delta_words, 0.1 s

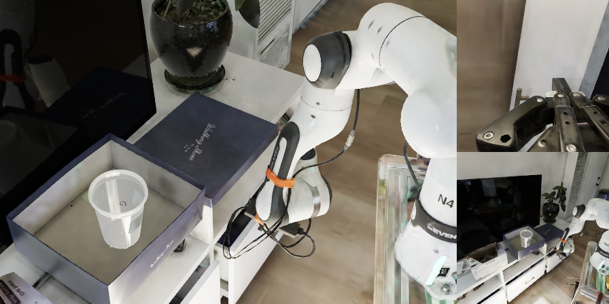R 93 1233 1030, -24 96 13, -90 -27 34, 0. Camera 1490, 0 68 73, 100 0 0

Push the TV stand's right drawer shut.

R left 26 up 4 away 10 tipaway 2 tipleft 2
